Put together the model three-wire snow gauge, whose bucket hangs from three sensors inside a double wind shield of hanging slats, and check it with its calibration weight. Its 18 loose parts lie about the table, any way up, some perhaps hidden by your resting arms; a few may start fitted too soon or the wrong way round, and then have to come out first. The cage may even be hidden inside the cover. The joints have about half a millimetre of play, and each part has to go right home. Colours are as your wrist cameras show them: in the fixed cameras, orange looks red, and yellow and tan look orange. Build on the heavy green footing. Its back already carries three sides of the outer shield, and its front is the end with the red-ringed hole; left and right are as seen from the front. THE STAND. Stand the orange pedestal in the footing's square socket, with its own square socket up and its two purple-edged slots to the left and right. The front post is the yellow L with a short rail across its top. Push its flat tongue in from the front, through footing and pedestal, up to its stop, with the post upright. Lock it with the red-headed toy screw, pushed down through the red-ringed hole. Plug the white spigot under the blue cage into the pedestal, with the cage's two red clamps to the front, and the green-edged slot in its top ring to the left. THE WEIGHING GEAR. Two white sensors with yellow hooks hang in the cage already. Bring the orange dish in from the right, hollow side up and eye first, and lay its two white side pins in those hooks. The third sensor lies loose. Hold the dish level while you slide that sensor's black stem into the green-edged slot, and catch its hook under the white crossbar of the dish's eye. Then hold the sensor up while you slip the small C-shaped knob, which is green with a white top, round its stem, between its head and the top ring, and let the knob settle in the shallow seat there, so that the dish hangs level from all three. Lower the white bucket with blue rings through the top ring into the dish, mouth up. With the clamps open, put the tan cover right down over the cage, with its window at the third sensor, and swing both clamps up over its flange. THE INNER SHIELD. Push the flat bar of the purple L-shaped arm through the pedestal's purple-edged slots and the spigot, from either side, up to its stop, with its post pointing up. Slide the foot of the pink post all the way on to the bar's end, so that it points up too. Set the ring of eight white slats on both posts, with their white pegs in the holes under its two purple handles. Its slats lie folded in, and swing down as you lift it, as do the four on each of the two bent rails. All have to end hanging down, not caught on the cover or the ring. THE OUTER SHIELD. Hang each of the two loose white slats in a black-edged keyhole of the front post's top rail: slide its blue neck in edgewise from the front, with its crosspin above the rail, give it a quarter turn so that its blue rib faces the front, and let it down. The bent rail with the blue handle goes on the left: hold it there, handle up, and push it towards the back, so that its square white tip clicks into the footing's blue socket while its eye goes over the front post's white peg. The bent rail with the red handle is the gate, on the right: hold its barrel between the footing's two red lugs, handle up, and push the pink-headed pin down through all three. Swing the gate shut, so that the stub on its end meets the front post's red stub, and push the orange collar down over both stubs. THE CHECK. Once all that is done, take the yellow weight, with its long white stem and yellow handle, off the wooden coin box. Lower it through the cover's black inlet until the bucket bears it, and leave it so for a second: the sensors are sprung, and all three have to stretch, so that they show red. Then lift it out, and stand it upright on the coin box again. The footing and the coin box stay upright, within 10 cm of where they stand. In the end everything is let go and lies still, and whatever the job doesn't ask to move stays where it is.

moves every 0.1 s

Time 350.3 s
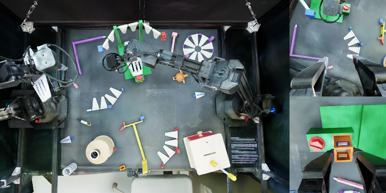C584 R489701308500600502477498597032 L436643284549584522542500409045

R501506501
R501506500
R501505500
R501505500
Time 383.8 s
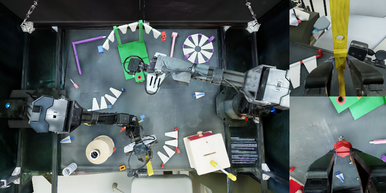C584 R512686290501600504526496597023 L507700194536529412407500462020

R511501496 L511483505500496497490
R511503497499502499490 L512484507500495497490
R514505496498504498490 L515485508500494497490
R516504496498505498490 L517485510500493498490
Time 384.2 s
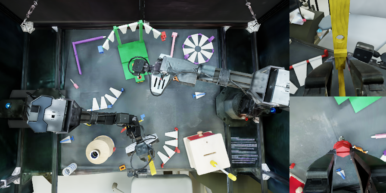C584 R517686288501600503528497596023 L510699195541530414410500457020

R517504496498505498490 L518483511500492498490
R517504498498505499490 L518483511500492498490
R518505498498506499490 L519483511500493497490
R519505499498506499490 L518484512500493497490
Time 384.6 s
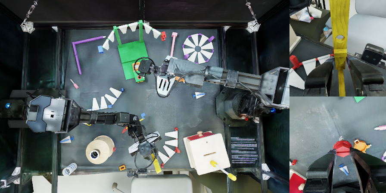C584 R521686286502600502532498595023 L514698197546531417413500451020

R516506501497507498490 L518484513499492498490
R513507502497508498490 L518484513499491498490
R512507502496508498490 L519483514500491498490
R512507503496508498490 L519482514500491498490
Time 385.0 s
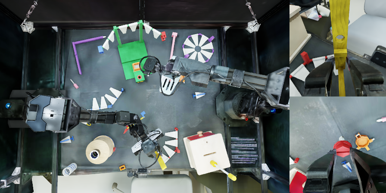C584 R526686286502600498539501592023 L519697201554532422418499443020

R512507503497509498490 L519482514500492498490
R512507502497509498490 L519481515500492498490
R508506502498506498490 L514482512499494497490
R507507502497506498490 L514482512499494497490
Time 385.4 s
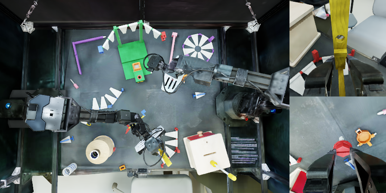C584 R529686286502600496546503589023 L523696204560533427423498437020

R507507503497507498490 L514482513499493498490
R508507503496508498490 L516482515500492498490
R509507503496509497490 L517481516500491498490
R509508503496509497490 L517480516500491498490
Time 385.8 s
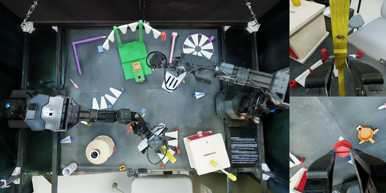C584 R530687286503600492554505584023 L527695208565534432429498430020

R509508503497508497490 L517480515499492498490
R508507502497508498490 L516481516499492498490
R507507502496509498490 L516480517499491498490
R507507503496509498490 L516480518499491498490
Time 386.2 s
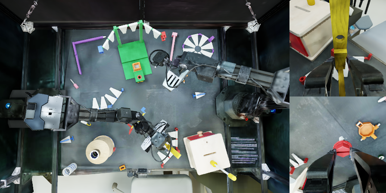C584 R532688286503599489561507579023 L531694212571535438435496424020

R507507503496509497490 L516479518499491498490
R508507503496509497490 L515479518499491498490
R507507502496508498490 L514480516499492498490
R507507502496508497490 L513479516499492498490
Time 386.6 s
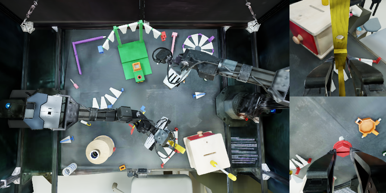C584 R534688286502599486568509573023 L534693217576536445443495418020

R506506502496509498490 L513479517499492498490
R507507502496509497490 L514478518499491498490
R508507502496509497490 L514478520499491498490
R508507502496509497490 L513478519499491498490
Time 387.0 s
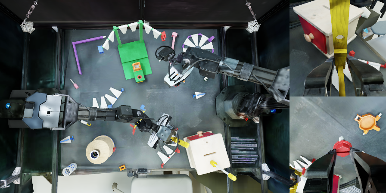C584 R535688287502599483574510567023 L537692221579536451450493414020

R507506502496507497490 L511479516499493498490
R507506502496508497490 L510479516498492498490
R507507502496509497490 L511479517498492499490
R507507501496510497490 L512478520499491499490
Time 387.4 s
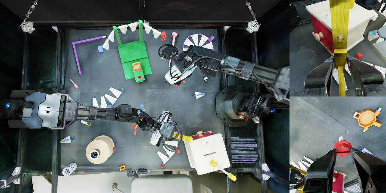C584 R536689287502598480580511560023 L540691225583538458458490410020

R507506502495510497490 L511479521499491499490
R507506502495509497490 L511478520499491498490
R506506502496507498490 L509478515499493498490
R506507501496507498490 L508478515499493498490
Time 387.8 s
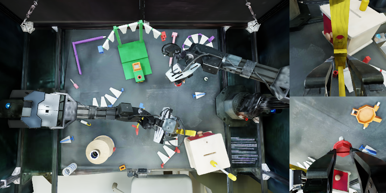C584 R537689287501597476585512551023 L542690231585539466468488406020

R506506501496508497490 L508478518498492498490
R507506501496510497490 L509477519498491498490
R507506501495510497490 L509478522498491499490
R507506501495509497490 L508478520499492499490
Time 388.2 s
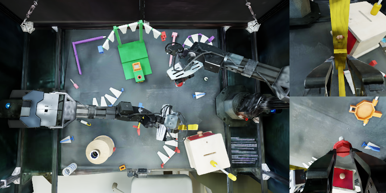C584 R539689287499596473590512543023 L544689235587541473477485404020

R507507502495510497490 L508478520498491499490
R507506501495510497490 L507477521498491499490
R507506501495511497490 L507478520498490499490
R507506501495511497490 L507478521498490499490
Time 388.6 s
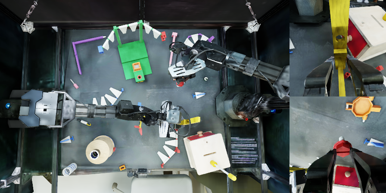C584 R540690287497595469594512530023 L545688242588543482490481402020

R505506501495509497490 L506478518498492499490
R506506501495509497490 L505478519498492499490
R506506501494510497490 L504477520498491499490
R507506501494511496490 L504477522498490499490
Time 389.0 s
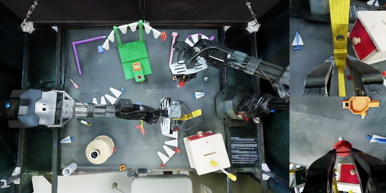C584 R541690287495594466597512520023 L546688247588546490501478403020

R507506501494512496490 L504477522497490500490
R507506500494512496490 L503477522497490500490
R507505500493512497490 L502478523496489501490
R507505500493512497490 L501478523496489501490
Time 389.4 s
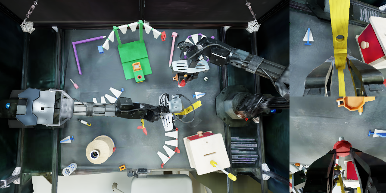C584 R543690287492592462599510506023 L545687253587550499515473405020

R506505501494511497490 L502478520497491500490
R506505501493512496490 L500479520496491501490
R506505500492513496490 L499479521495489502490
R506505500492514496490 L498479522495488502490
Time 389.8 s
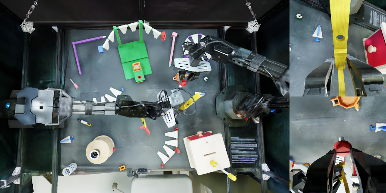C584 R544690287489590458599508491023 L544687259583555506528468409020

R506505501494510497490 L500479517497492500490
R506505500494511497490 L499479516497492500490
R506505500492513496490 L497479518495490501490
R506505500492514496490 L495479520495488502490
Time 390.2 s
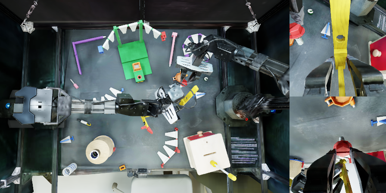C584 R545690287486588455598505479023 L543687262580559511538465414020

R506505501491515496490 L494479520494487502490
R505504501491516496490 L492479519493487503490
R506504501491515496490 L493480516494489502490
R506504500491515496490 L492480515494489503490
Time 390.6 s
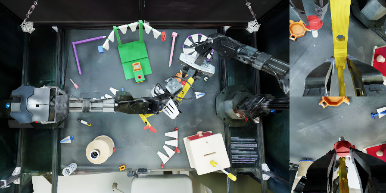C584 R546690288480585451592499460023 L539686268572567518555461426020

R505503500490516496490 L490481515493488504490
R505504501491514496490 L491481513493490503490
R505504501490514497490 L490480512493489503490
R505503501489516496490 L488481511492488504490
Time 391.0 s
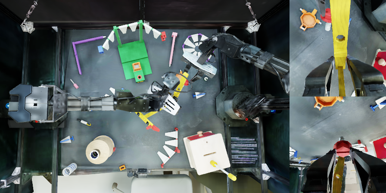C584 R547689288473581448584493446023 L534686270563575520568459439020

R505503501490514496490 L489481510493490503490
R504503501491513497490 L489481507493491503490
R504503500490514497490 L487481506492491504490
R504503501490514497490 L488481506493491504490
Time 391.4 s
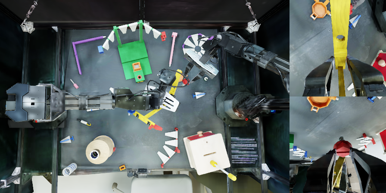C584 R548689289467578446573486434023 L529686271555582518577459452020

R504504502490514496490 L488483504492491504490
R503503502489514497490 L487485502491491505490
R504503501489514497490 L487486502492492504490
R503503503490513497490 L488489502492492504490
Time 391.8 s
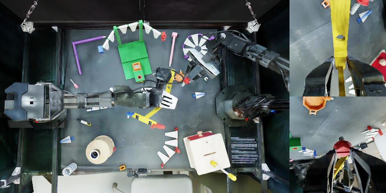C584 R549688290461574446562477425023 L524686269545588513585461465020

R503503503490513497490 L489492501493493504490
R502502503489513497490 L489495500493493504490
R502503503491510497490 L493494502494494503490
R500504503491509498490 L494497502495495503490
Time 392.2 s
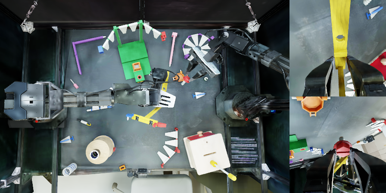C584 R548687291455571446551471419023 L521687268539592508590464475020

R499504504491509498490 L493502503495495503490
R499505505491510498490 L493506501495494504490
R499506505490510497490 L491510501495494505490
R499506504491509497490 L491511501496496505490
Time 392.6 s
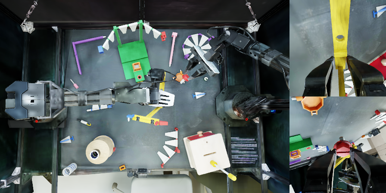C584 R547686292451568446543465416023 L519689266535594503593466484020

R496507506492507498490 L491511502497496505490
R492508509493506498490 L491513502497496505490
R490508512493506498490 L490515502496496505490
R487506514494506498490 L490516501496495505490
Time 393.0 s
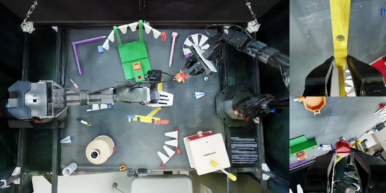C584 R545687295448567447536461416023 L517693265530595499595470490020

R486506513494506499490 L490516502496495506490
R486506513494506499490 L490516502496496506490
R490506508494504499490 L492511502498497504490
R489508507495502499490 L492510503498497504490
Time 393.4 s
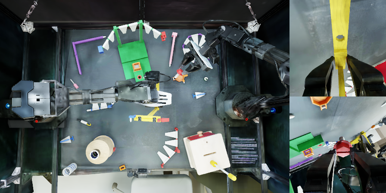C584 R542687298445565448531458415023 L515696264526596496596473495020

R487508507496501499490 L492510503498497504490
R485509508497500499490 L491512502498497504490
R484509508497500499490 L491512502498496505490
R484509508497500499490 L491511502498496505490
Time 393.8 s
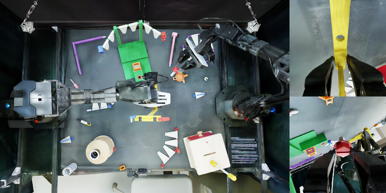C584 R537688301445565447531457415023 L513700262523597493597477500020

R484509508497501499490 L490511501497497505490
R484510508497501499490 L491511502497497504490
R484510508497500499490 L491512502497496504490
R488509505497500500490 L492509503499497504490
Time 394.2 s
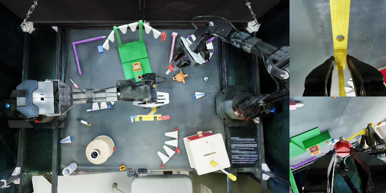C584 R532690304445565447531457415023 L512703261520598490598481504020

R488509505497500500490 L493508502499497504490
R487510505497500499490 L491508502498497504490
R484511505497500499490 L491509501497497504490
R484511505497501499490 L491511502498497505490
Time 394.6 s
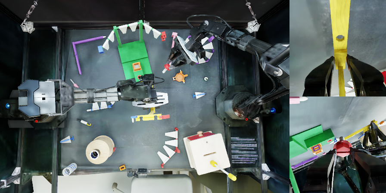C584 R527691305445565447531457415023 L510705260517598487598484508020

R484511505497501499490 L491510502498496505490
R485510505 L491509501498497504490
R487509504497500500490 L491509502498497504490
R488509504497500500490 L492508503498497504490
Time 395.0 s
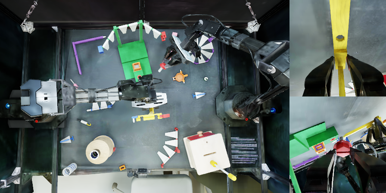C584 R523692307445565447531457415023 L509707259514598485599488512020

R489510504497501499490 L493507503498497503490
R490510503497501499490 L492507503499498503490
R492508502 L493506503499498503490
R495507501 L493506503499498503490
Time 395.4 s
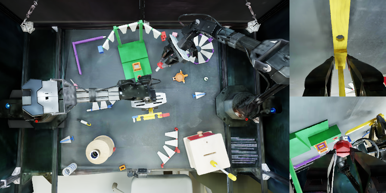C584 R520693308445565447531457415023 L508708259513598483599490514020

R497506501 L492508502499498504490
R499507500 L492507502499497504490
R499507500 L492507502498497504490
R499505500 L492507502498497503490
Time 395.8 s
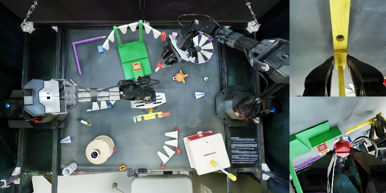C584 R520694308445564447530456416023 L507710258511598481598493517020

R500502500 L492507502499498503490
L492507503499498504490
L493506503499498504490
L492506502499498503490
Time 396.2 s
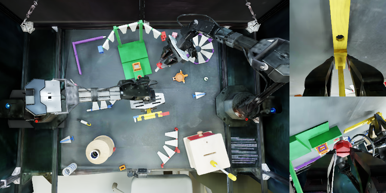C584 R520695308445564446530455416023 L505712257508597479598496519020

L493505503499497503490
L493505503499497503490
L493506503499498503490
L493506503499498503490
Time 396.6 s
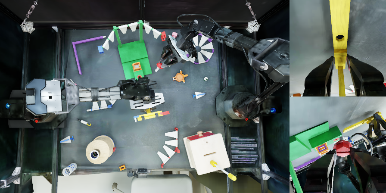C584 R520695308445564446530455416023 L505712257508597478598497521020

L492506502499498504490
L492506502499498503490
L494505503
L495503504
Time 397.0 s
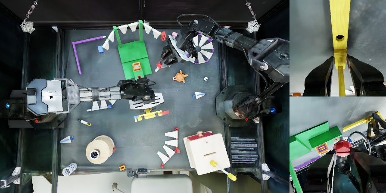C584 R520695308445564446530455416023 L504713256506597476597499522020

L495503505
L495502504
L495502504
L496502503
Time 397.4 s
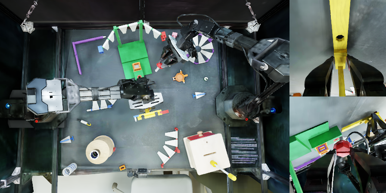C584 R520695308445564446530455416023 L503714257506597476597500523020

L498501502
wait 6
L500499503
L499499506500500501490
L500499507
